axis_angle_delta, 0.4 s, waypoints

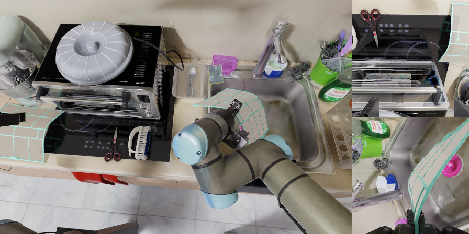R 491 -176 431, 60 -46 -65, -50 41 -76, 6. L 373 452 573, 48 2 -88, 0 100 2, 87. Camera 185 -32 1038, 41 7 -91, 8 -100 -4

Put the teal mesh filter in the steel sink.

right position: 8.1 -9.9 -3.9; rotation: -0.06 0.08 -1.00 32.0; gripper: 0.0
